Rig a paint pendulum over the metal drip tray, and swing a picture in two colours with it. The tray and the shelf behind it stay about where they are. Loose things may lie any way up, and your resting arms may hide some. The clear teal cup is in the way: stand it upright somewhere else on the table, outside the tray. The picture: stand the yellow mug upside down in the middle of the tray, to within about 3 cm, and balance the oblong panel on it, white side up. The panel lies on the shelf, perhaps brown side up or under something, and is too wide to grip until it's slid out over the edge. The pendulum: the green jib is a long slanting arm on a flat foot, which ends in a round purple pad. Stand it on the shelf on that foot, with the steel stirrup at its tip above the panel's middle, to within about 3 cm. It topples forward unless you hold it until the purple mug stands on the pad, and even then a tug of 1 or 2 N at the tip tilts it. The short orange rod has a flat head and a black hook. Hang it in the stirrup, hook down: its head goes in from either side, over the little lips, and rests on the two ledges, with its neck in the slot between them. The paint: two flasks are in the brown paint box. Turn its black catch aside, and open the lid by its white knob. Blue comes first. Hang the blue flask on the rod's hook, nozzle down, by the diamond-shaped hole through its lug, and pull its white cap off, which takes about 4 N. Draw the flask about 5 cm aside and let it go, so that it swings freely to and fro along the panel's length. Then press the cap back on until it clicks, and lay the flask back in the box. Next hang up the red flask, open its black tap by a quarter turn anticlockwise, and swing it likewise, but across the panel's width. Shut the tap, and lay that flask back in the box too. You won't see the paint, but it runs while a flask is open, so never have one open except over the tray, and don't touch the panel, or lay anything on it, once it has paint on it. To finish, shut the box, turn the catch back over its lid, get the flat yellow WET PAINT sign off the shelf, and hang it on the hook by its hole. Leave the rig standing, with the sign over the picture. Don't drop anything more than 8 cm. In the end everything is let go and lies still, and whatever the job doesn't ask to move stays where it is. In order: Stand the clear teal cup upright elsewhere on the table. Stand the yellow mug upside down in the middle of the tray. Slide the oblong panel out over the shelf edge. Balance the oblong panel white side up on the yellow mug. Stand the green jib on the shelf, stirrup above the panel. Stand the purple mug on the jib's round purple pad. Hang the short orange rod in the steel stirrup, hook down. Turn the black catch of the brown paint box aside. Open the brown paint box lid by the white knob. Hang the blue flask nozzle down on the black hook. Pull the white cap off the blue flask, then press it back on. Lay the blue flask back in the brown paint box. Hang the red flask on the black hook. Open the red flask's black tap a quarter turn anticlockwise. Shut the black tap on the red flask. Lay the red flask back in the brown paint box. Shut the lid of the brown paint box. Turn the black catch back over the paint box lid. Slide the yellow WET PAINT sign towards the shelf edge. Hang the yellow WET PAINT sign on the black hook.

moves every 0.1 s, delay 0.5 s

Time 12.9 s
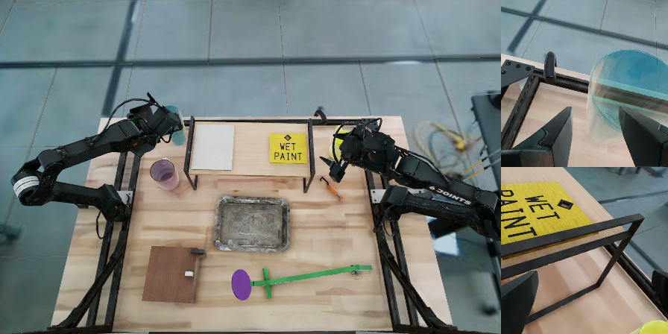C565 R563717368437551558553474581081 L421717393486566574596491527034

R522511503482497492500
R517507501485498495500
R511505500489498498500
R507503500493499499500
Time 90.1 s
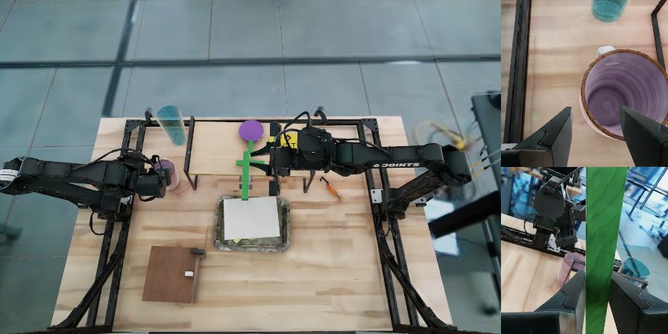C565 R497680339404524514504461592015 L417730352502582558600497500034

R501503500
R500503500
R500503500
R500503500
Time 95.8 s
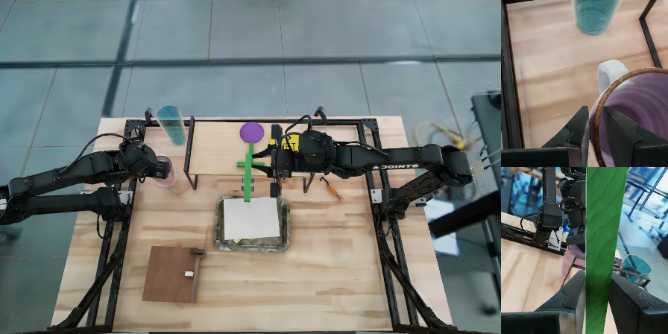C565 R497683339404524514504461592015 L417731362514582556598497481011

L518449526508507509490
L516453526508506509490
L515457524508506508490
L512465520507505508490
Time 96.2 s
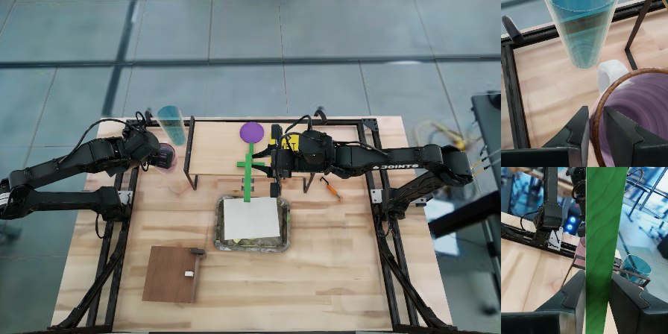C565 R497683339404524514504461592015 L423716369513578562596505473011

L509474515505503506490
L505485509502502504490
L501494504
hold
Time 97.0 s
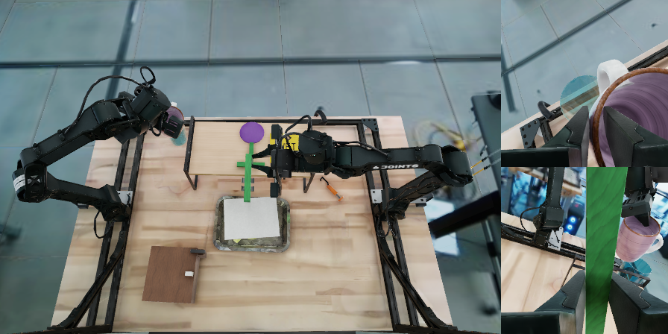C565 R497683339404524514504461592015 L434688385508568572588529463011

L512497502499502499490
L525494505497504497490
L537493508495506496490
L547494509493507496490
L555495510492508495490
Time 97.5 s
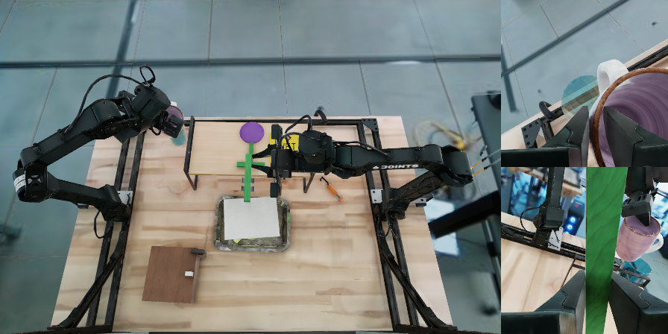C565 R497683339404524514504461592015 L434688385508569572588529462011

L561498510492510495490
L563501510492510495490
L564506509492511495490
L561509508492510494490
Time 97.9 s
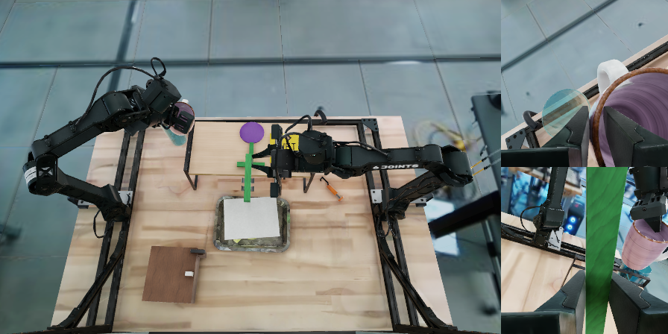C565 R497683339404524514504461592015 L445686387515572568587524456011

L557512505492510495490
L549511504493509495490
L540510503494507496490
L530510501496505497490
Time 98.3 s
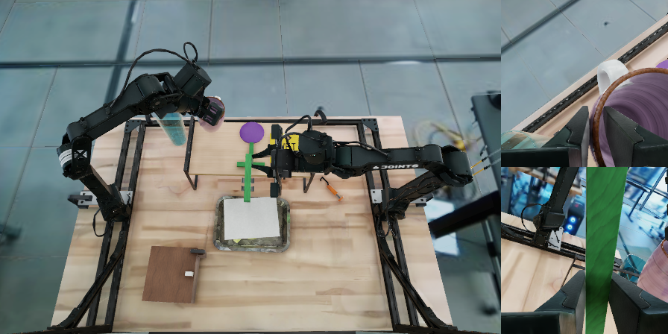C565 R497683339404524514504461592015 L469687391527578557581513443011

L517505501498503498490
L507501500
L502498500
hold
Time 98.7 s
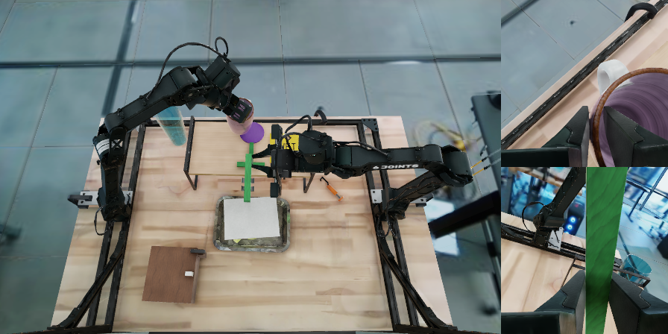C565 R497683339404524514504461592015 L490693394538581544574501433011

hold
hold
hold
hold
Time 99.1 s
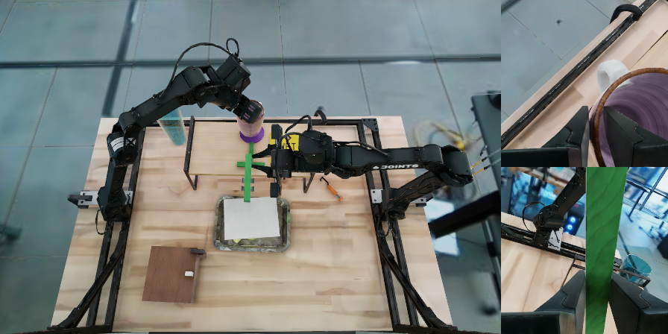C565 R497683339404524514504461592015 L496695394542582540572497431011

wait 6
L501506498
L503512497
L503515497
L502510498
L501508499
L500507500
L500505500
hold
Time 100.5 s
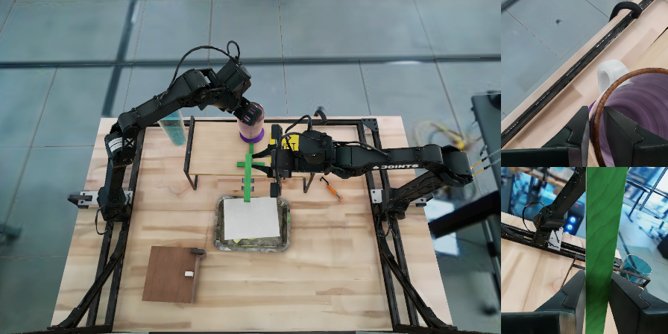C565 R497683339404524514504461592015 L497698393542582540572497430011

L500502500500500500525
L500501500500500500525
L500502500500500500520
hold
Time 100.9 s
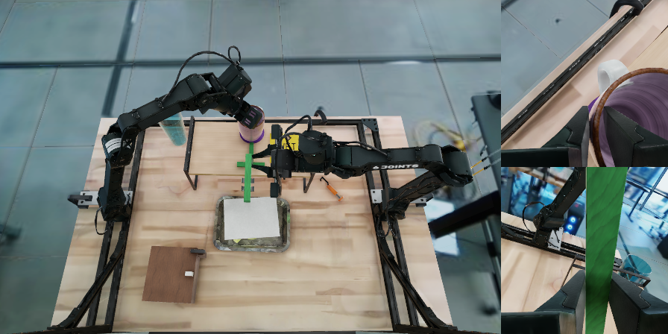C565 R497683339404524514504461592015 L497701393542582540572497430011

L500503500
L500502500
L500502500
L497498498
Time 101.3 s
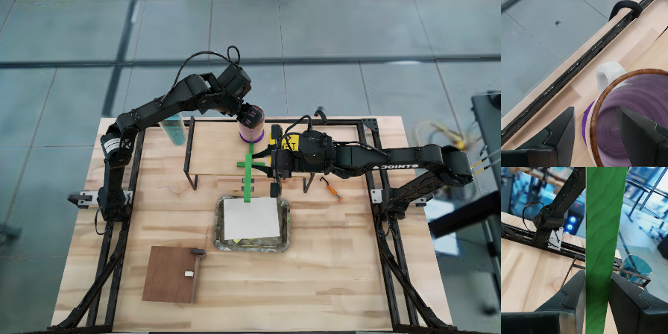C565 R497683339404524514504461592015 L497700393543581540572497430032

L494493495
L493490493
L494491494
L494491495
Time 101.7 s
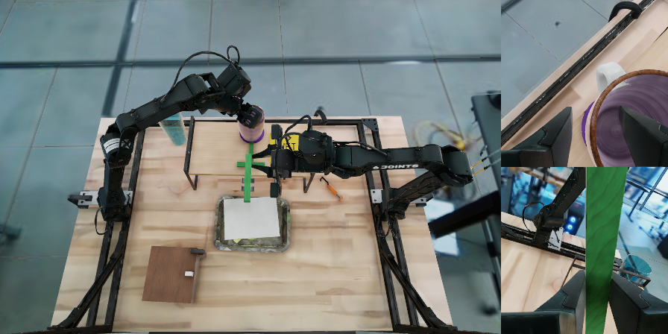C565 R497683339404524514504461592015 L497700393543581540572497430034

L493491495
L493489494
L495491495
L497496497
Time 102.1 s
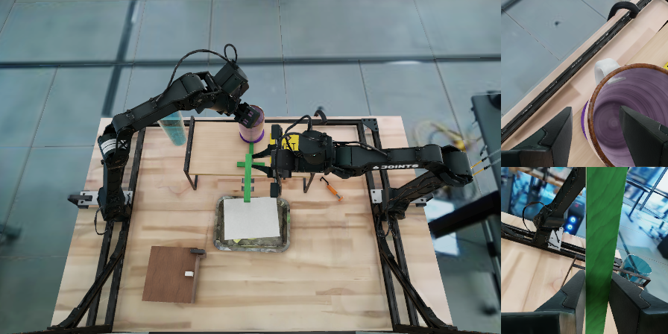C565 R497683339404524514504461592015 L495697391543581540571497430034

hold
L499502500
L500502500
L500502500
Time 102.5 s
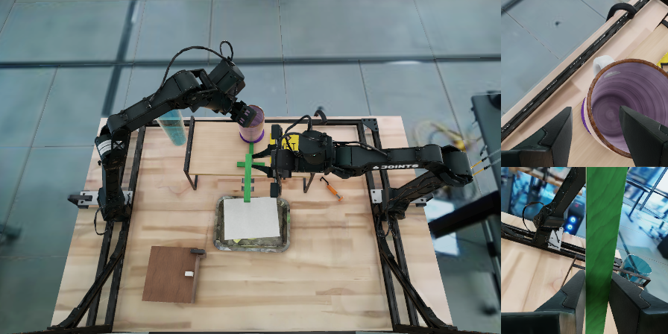C565 R497683339404524514504461592015 L493692389543581540571497430034

hold
L500502500
L500502500
hold
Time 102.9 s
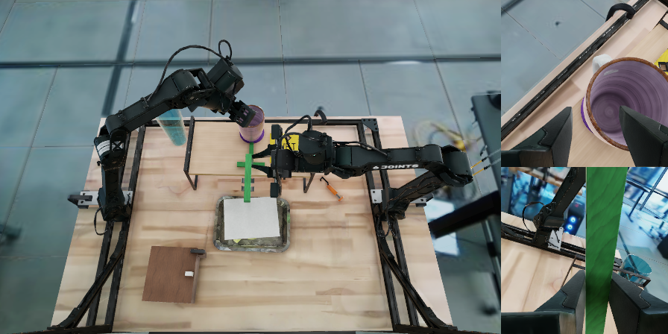C565 R497683339404524514504461592015 L492691389543581540571497430034

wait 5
R500500500500500500522
R500500500500500500522
R500500500500500500519
hold
hold
hold
hold
R504500499
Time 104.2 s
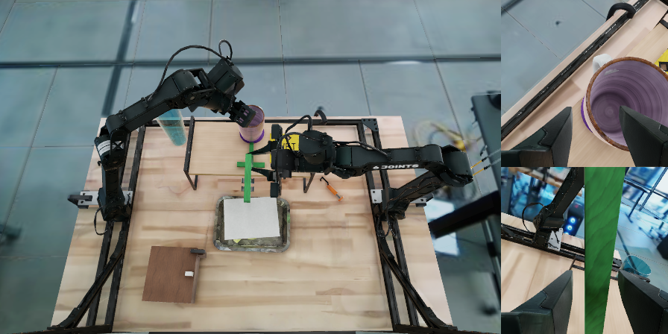C565 R497683339404523514504461592033 L493692389543581540571497430034

R508498499
R510499499
R509499499
R508499498
R507499498
R506499499
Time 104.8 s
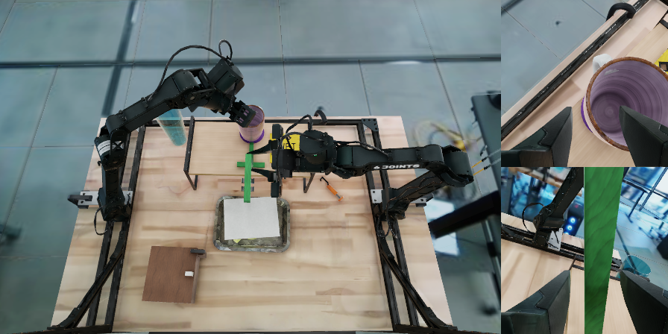C565 R498683339404523514504461592035 L493692389543581540571497430034

R505500499
R505500499
R505500499
R504500499
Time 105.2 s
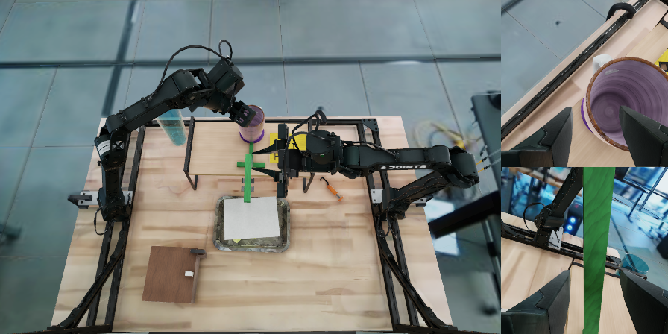C565 R502682339404523514504461592035 L493692389543581540571497430034

R504500499
R504500500
R504499499
R504500499
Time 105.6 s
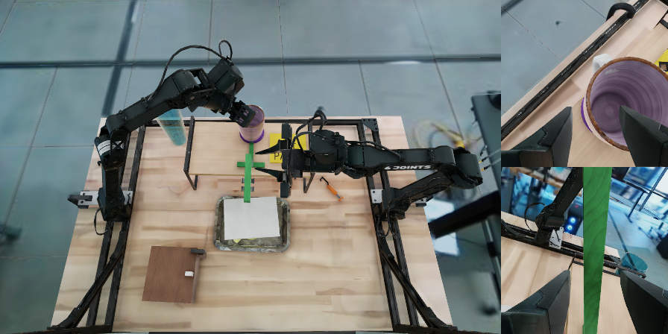C565 R504681338404523514504461592035 L493692389543581540571497430034

R505500500
R504500499
R504500500
R504500499
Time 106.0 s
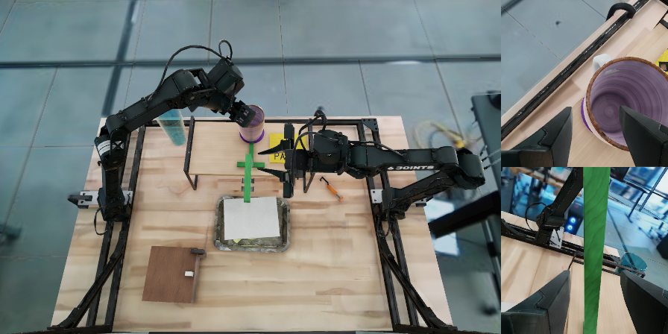C565 R505681338404523514504461592035 L493692389543581540571497430034

R504500499
R502501499
R501501500
hold
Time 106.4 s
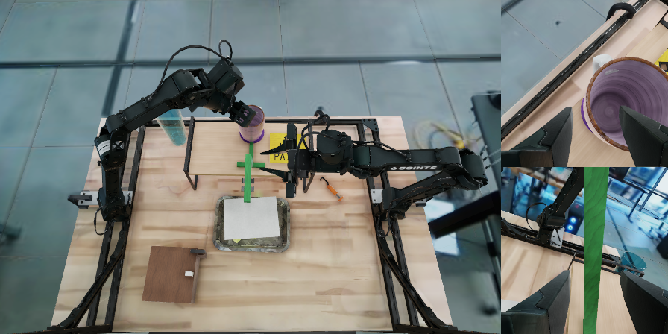C565 R507681338404523514504461592035 L493692389543581540571497430034

hold
hold
hold
hold
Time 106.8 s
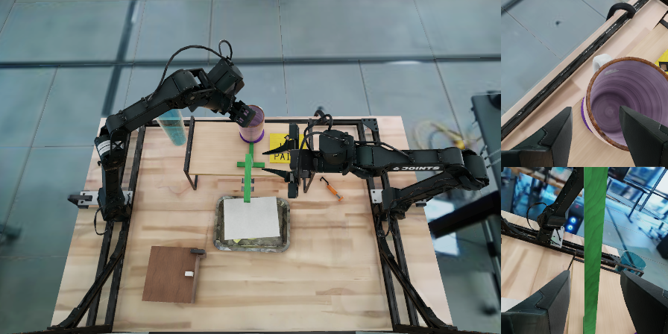C565 R508680338404523514504461592035 L492692389543581540571497430034

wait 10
R501502500501500499500
R501508500504500496500
R503518500509499491500
R506526500514498485500
R509534500517497481500
R513539500520495478500
R518542500522493475500
R523544500524490472500
R527544501525487470500
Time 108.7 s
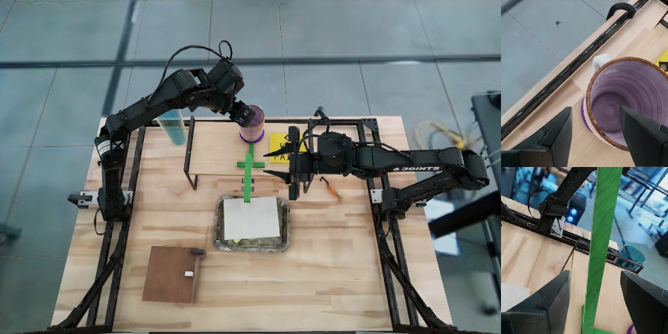C565 R509685337406530515499454589035 L492692389543581540571497430034

R530541500524485470500
R534538500524483469500
R535532501522482470500
R535527502519481471500
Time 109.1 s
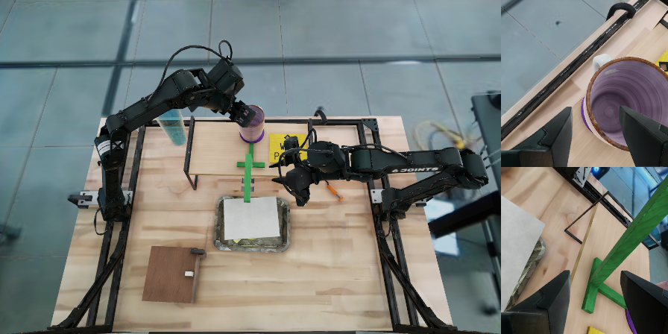C565 R516701337418554518474435572035 L492692389543581540571497430034

R534522502516481474500
R530517502513483477500
R525513502511486481500
R519507502508489486500
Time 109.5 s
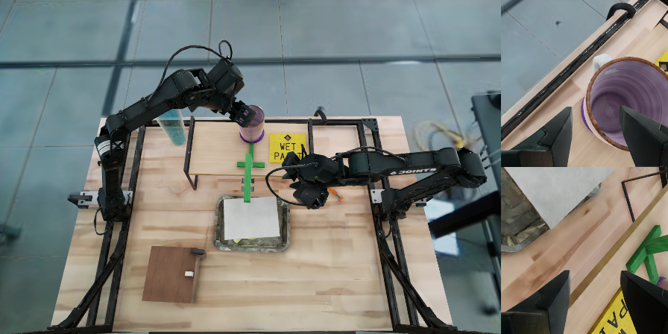C565 R529716337441577524433437539035 L492692389543581540571497430034

R511504501505493491500
R504502500502497496500
hold
hold
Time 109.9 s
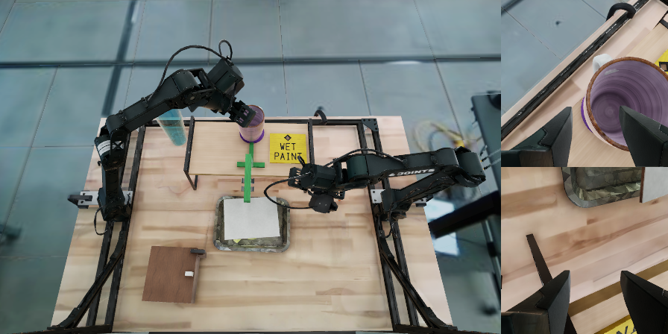C565 R543724338463589528409460507035 L492692389543581540571497430034

hold
hold
hold
hold
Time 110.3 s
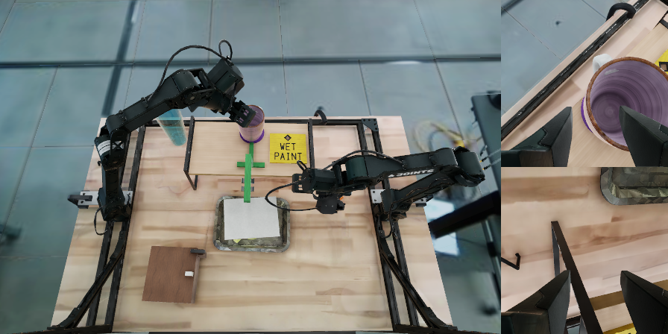C565 R547725338470590531405470497035 L492692389543581540571497430034

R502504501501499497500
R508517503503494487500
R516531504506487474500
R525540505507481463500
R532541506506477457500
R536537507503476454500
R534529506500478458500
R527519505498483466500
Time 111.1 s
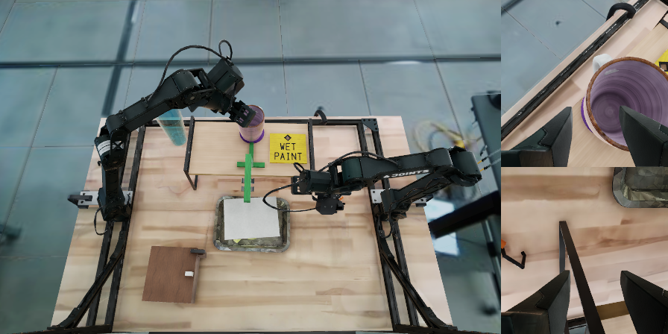C565 R549729339479593532402481491035 L492692389543581540571497430034

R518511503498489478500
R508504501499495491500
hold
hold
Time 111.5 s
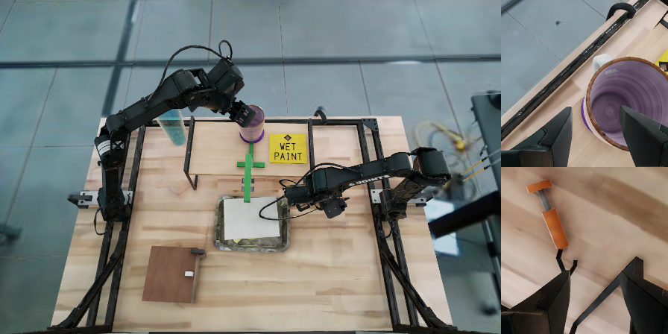C565 R561744341523590537415537462035 L492692389543581540571497430034

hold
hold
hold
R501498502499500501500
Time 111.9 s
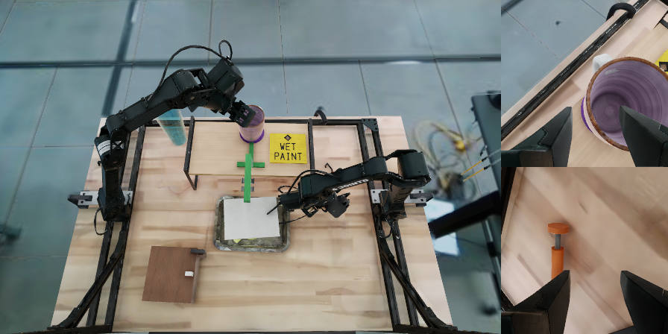C565 R567748343540583540433556451035 L492692389543581540571497430034

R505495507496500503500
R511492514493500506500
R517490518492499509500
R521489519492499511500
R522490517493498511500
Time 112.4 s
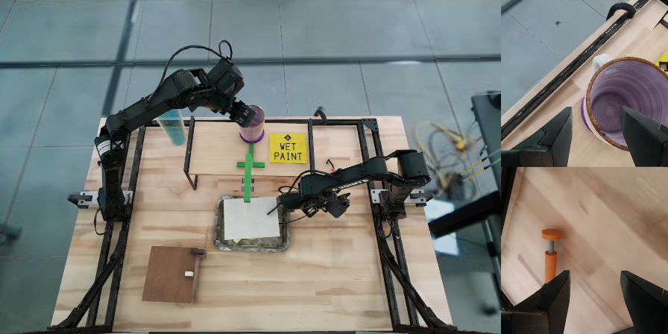C565 R567748343540583540433556451035 L492692389543581540571497430034

R520492514495497511500
R516495511497497509500
R511497507499498506500
R504499502
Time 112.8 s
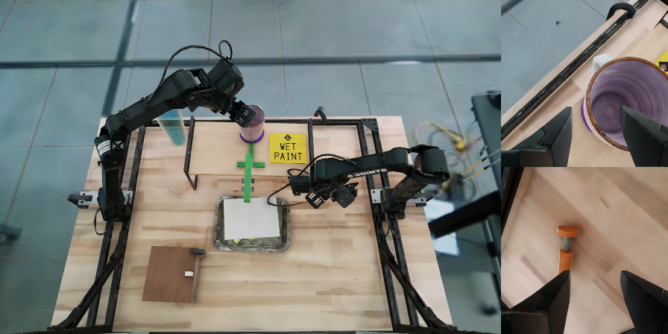C565 R572744348532589532428545446035 L492692389543581540571497430034

hold
hold
hold
hold
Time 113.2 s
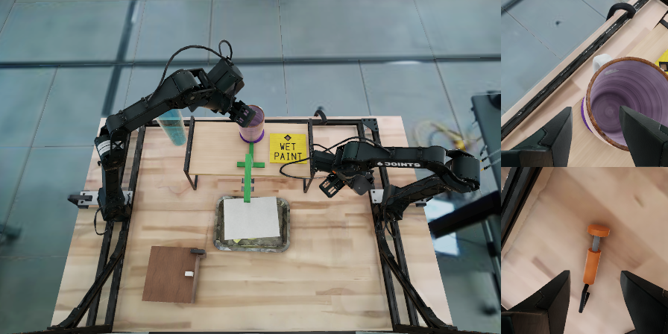C565 R580741353518595526425531441035 L492692389543581540571497430034

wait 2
R499502503499502501500
R495507511496505505500
R490513523493509511500
R488515534492510515500
R490514541494510517500
R495510539497508515500
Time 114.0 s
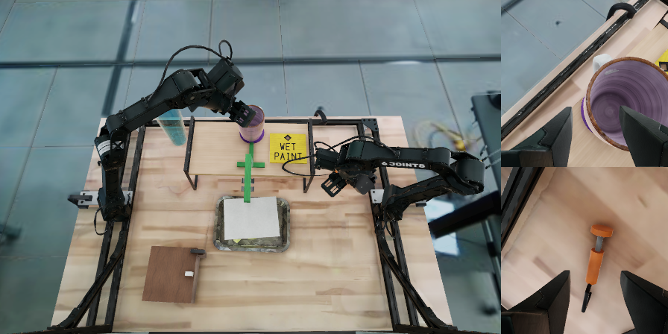C565 R580741354517595526425529441035 L492692389543581540571497430034

R499505527500506511500
R501502511500502505500
R500501502
hold
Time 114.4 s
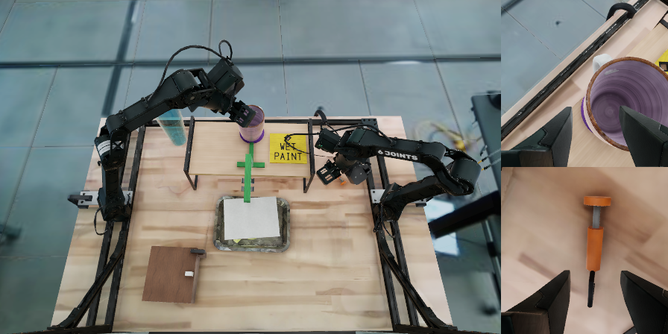C565 R577746364504599516414512450035 L492692389543581540571497430034

hold
hold
hold
hold
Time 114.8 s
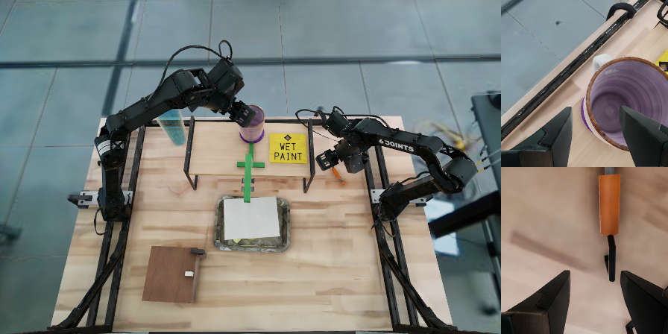C565 R576749372493599515410500456035 L492692389543581540571497430034

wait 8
R500506499
R498512499
R498515499
R498512499
R503506502
R508502505
R510500506500500499500
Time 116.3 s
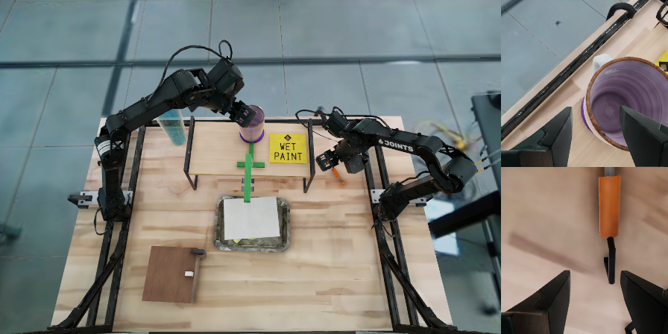C565 R576750372493599514411500455035 L492692389543581540571497430034

R510500505
R506500503
R503496496498499499500
R502492491495498497500
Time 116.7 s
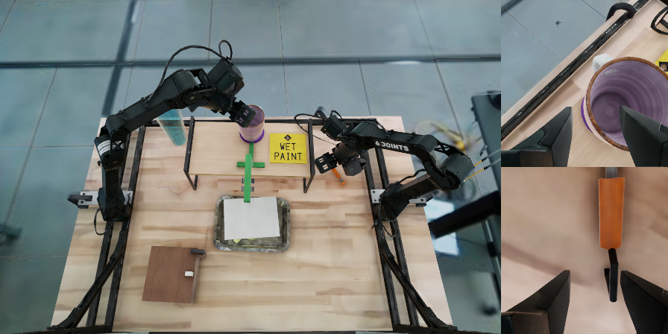C565 R576754373493599515411500455035 L492692389543581540571497430034

R502489489493498496500
R502493493495499498500
R501496495497499499500
R500498496497499499500
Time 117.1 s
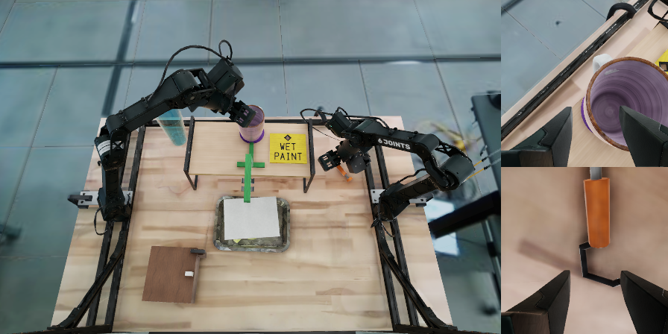C565 R579753374493599514411501455035 L492692389543581540571497430034

R500498495497499498500
R501499495497499498500
R501499495497499498500
R500499496
